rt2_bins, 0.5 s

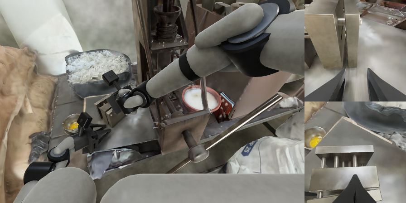R 497 216 198, 55 55 -63, 71 -70 1, 0. L 411 253 118, 68 -65 -34, -68 -73 2, 30. Base. Camera 63 60 640, 70 0 -72, 0 -100 -1

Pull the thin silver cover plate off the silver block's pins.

0 129 128 128 128 128 128 255 133 124 130 128 126 125 170 128 128 128
